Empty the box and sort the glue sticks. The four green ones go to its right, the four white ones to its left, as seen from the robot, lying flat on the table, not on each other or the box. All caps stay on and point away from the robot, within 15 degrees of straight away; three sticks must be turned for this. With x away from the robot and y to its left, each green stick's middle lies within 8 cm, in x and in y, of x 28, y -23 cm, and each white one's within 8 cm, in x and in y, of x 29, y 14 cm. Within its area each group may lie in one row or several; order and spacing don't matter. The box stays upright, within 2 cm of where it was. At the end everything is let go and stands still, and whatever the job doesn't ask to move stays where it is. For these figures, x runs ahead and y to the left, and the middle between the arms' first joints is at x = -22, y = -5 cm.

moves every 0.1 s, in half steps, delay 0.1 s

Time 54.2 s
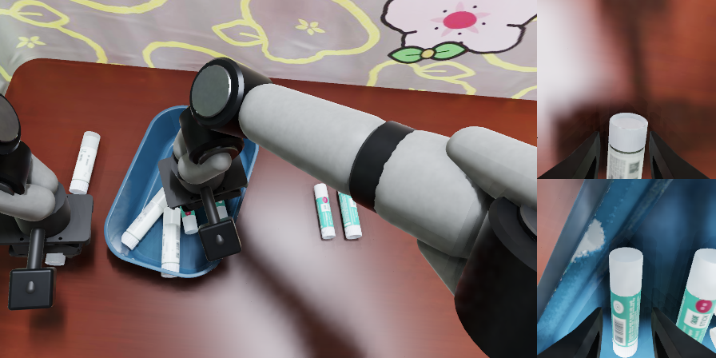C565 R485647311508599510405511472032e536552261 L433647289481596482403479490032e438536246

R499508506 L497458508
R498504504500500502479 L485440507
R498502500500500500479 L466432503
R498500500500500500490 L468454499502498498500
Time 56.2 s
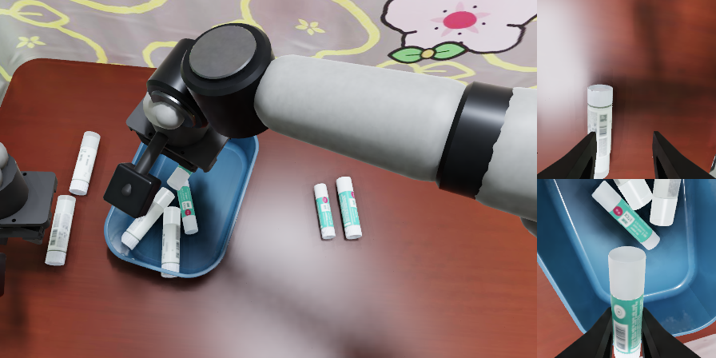C565 R480622314502600509425495566018e549541261 L429631289485598483402484492036e434525242

R503504490499606506500 L518494502
R489504485501604510500 L518494502
R481498486503604512500 L518494504502500500500
R507500487497576510500 L526496504
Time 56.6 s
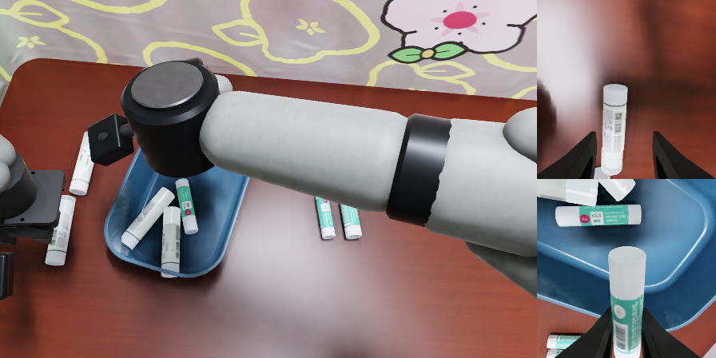C565 R482622314504599510495491599018e547547261 L434629289488598484401486492036e434524241

R536506485493548509500 L530498505502502498500
R569506493493538507500 L532498503
R583506494493536505500 L536498503
R565506494496528504500 L526498504
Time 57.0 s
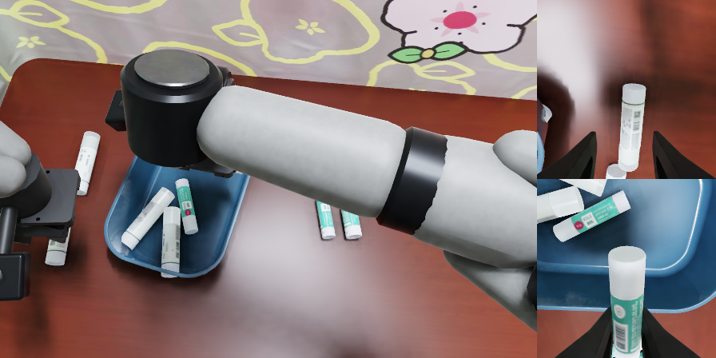C565 R491623312499600505524495597018e550553261 L439628289489598484401487492036e435523241

R561504492496524504500 L528498505
R567502488493526505500 L532498505
R575502491493528505500 L538498506502502498500
R583506494494530503500 L542498506e504500502
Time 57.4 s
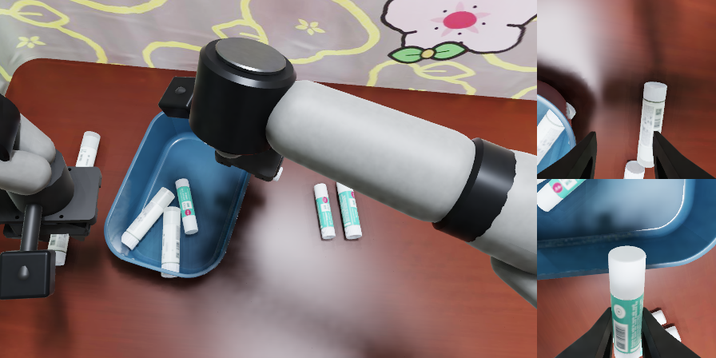C565 R503622312496600503541499591018e560556259 L445628289489598485401488493036e437522242

R579506490494528503500 L544496504
R577498493496528502500 L546496506
R579498494496528502500 L546498502
R579500492492528501500 L554496507502500498500
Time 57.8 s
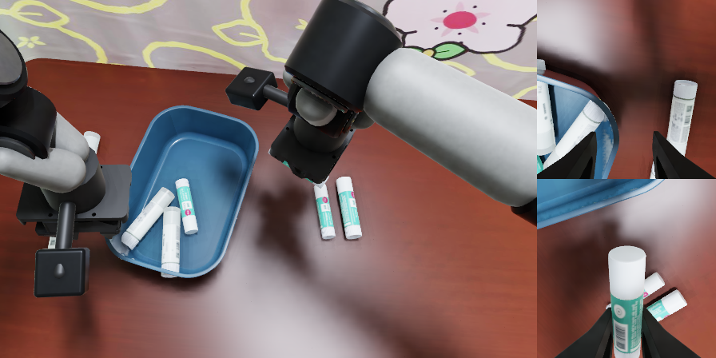C565 R519623311493600501559504580018e571556255 L455627290490598485401489493036e439521243

R579502490492528501500 L556496505
R577500491492528501500 L556496505
R585504490492528501500 L560496508
R583506490492528501500 L562496508
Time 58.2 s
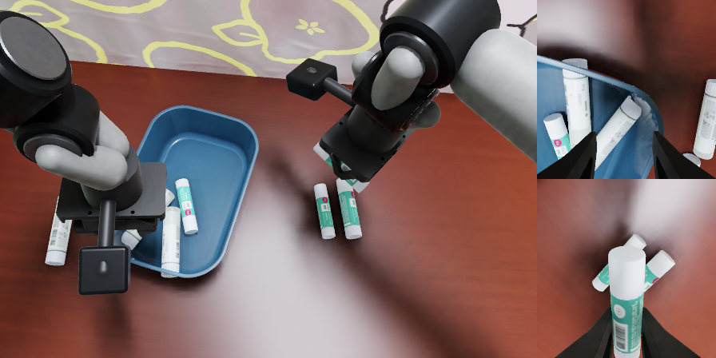C565 R531622310490599499572508569018e578556252 L464626290490598485401489492036e442521244

R582508488490528501500 L548504505
R574510487490526501500 L532510501502502498500
R569510489492524501500 L524512500
R551508491492516499500e521470490 L518510500
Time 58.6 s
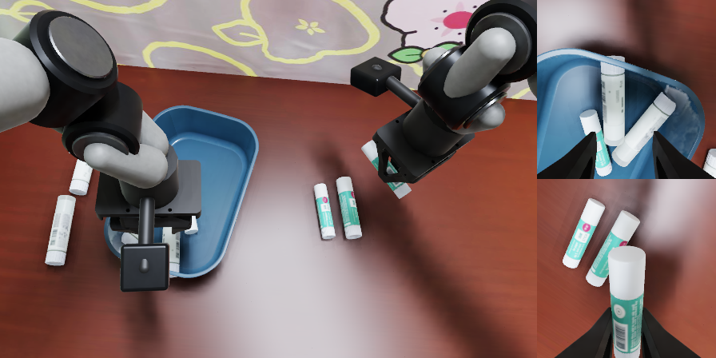C565 R545624310487599497583512555018e584556248 L471626291490599486401489493036e445521245

R533518489492514499500e510464497 L512510499
R522516500498514502500 L506512501
R520514504500512500500 L504512500
R518516498496510500500 L504510500
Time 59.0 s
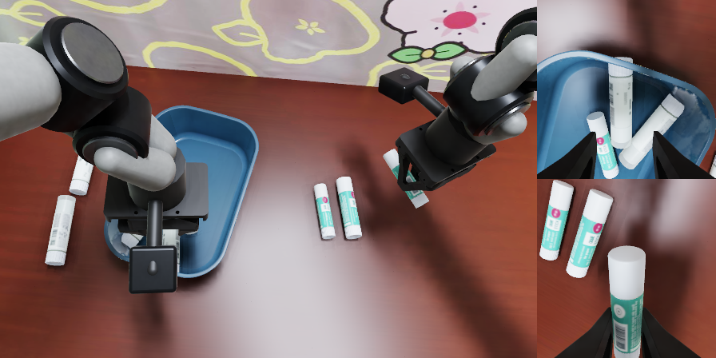C565 R551628308488599494588514546018e586552247 L473628291491599486401490494036e445522246

R513516495496508502500e498474502 L500508502
R508510499498508502500e498466504 L500508502
R504500500 L500508502
R509498507500506502500 L500508502
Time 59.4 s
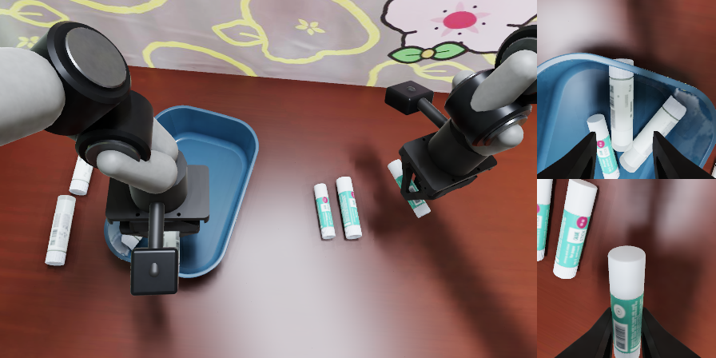C565 R552631308487599493589515542018e585550248 L472628291490599486401489494036e445522246

R510504501 L502508502
R508508499498506502500e494474503 L500508502
R504506500e493468505 L500506502
R504496502 L500506502
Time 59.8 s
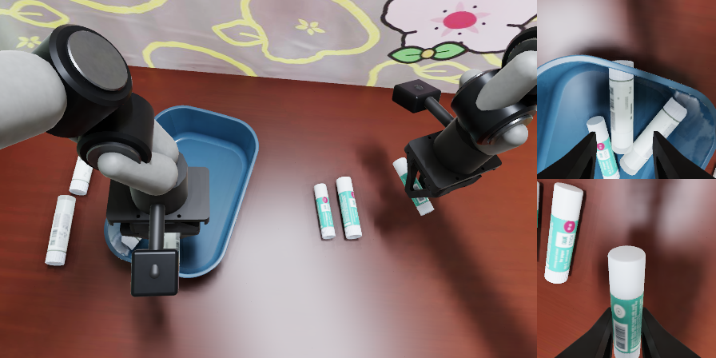C565 R555634306487599492591515539018e585548248 L472629290490599486401489494036e445523246

R495488508 L502506502
R494494501 L502504502
R494498499 L502504502
R494498499 L502504502
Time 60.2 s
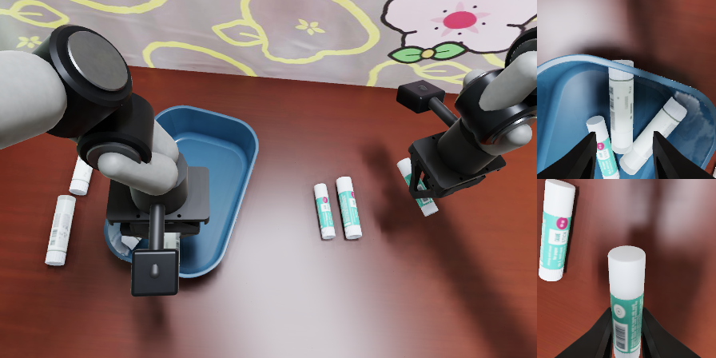C565 R555633308487599493591515539018e585546248 L472629291490599486401489494036e445523246

R496498500 L502504502
hold
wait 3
R494512503498512502500 L496528498508500499500
R487524509496524502500 L493554493516502500500
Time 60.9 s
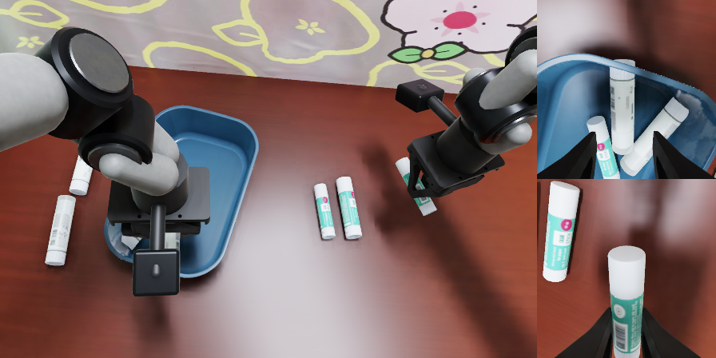C565 R553632308485599492592517536018e584547249 L473631293491599490401490493036e445524246

R492540503494526499500 L494564481514504501500
R497548494492526501500e475504514 L493556487514502501500
R507546493492526501500e475496514 L498542500510500499500
R514536497492524499500 L504538498
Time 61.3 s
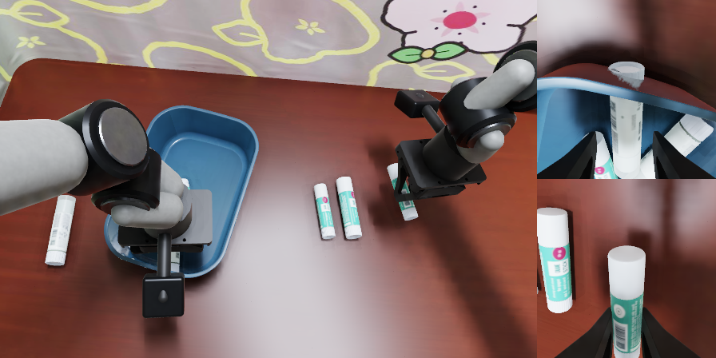C565 R553642307482598490597519516018e580550251 L473642291490600501401490494036e443527246

R504530504498514502500 L500532500
R500536500 L498524502
R501532492e479498508 L500516498
R507520495e479488510 L498510500
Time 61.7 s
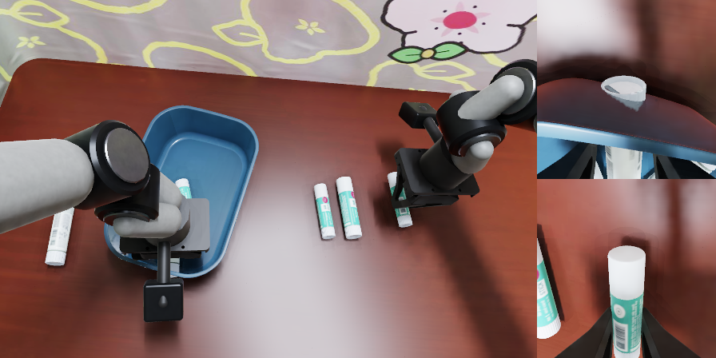C565 R553648307480597490597521510018e577551252 L471648291490600500401490493036e443531247

R506502505500500498514 L498504500500500500480
R499496506502500498509 L500502500500500500480
R500502498500500498505 L502500500500500500489
R502502498 L500500498500500500493
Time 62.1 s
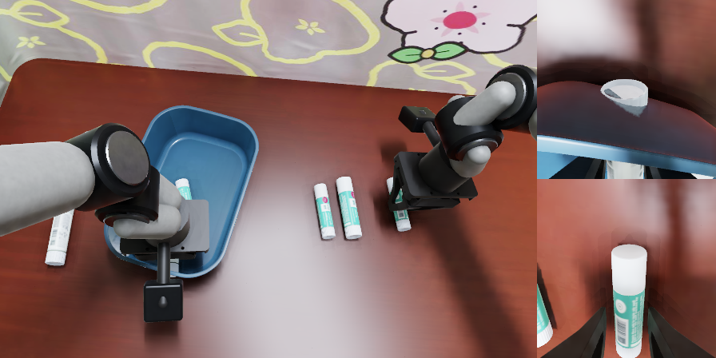C565 R553648308480598491597521509027e575549253 L471648291490600500401490493023e443532247

R504504496 L500502498500500500493
R504502496 L502500498500500500493
R502502496
R502502496
R510480501 L497476506
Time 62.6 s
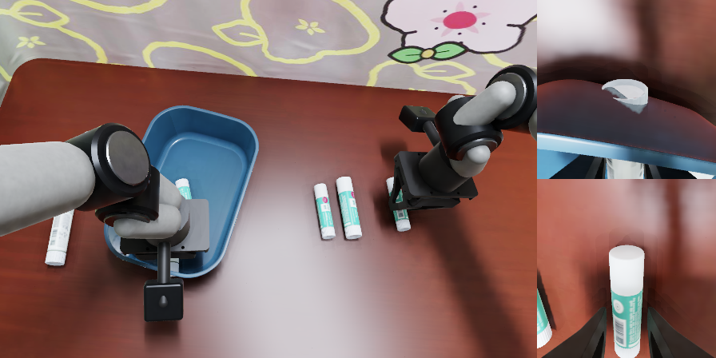C565 R554648308481598491598520509027e576548253 L471648291490600501401490493023e443531247

R518456506 L493452513
R519430508504484500500 L494434516
R517418508508468499500 L494426518
R506434503510460499506e517442488 L493446507
